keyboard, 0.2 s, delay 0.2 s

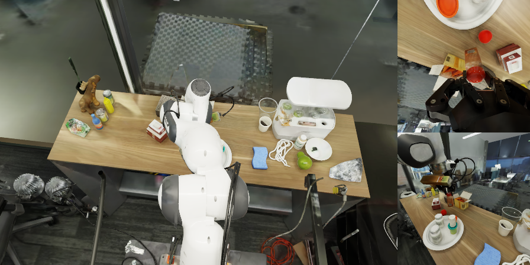R -42 1035 745, -13 93 35, -94 0 -35, 44. Camera 1198, 0 85 52, 100 0 0

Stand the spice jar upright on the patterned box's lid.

> a24 r8 w7 e2 x40
